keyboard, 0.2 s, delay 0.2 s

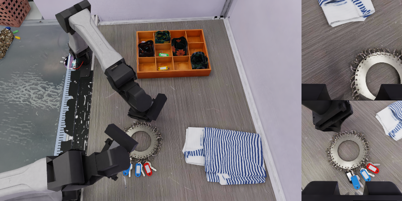R -109 693 123, 34 83 45, 79 1 -61, 10. L -32 771 313, 45 86 -23, -45 0 -89, 26. Camera 832, 0 89 45, 100 0 0

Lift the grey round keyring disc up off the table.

L> f1 s5
